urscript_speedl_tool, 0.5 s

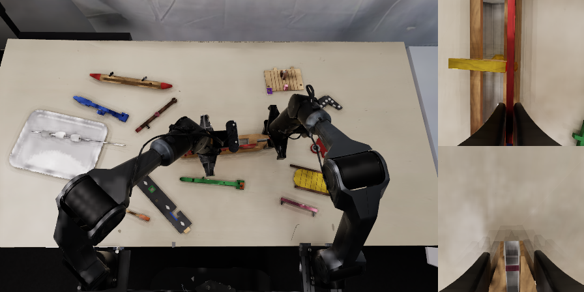R 165 904 351, -26 97 -4, 11 -1 -99, 35. L 2 859 306, 24 95 20, 11 18 -98, 5. Camera 933, 2 94 34, 100 -2 0

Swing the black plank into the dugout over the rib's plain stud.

speedl(in_tool([-0.003, 0.000, 0.001, 0.00, -0.01, -0.02]), a=5) # right
rq_move(135) # right
speedl(in_tool([-0.001, 0.000, 0.001, -0.02, 0.01, -0.01]), a=5) # left
rq_move(212) # left
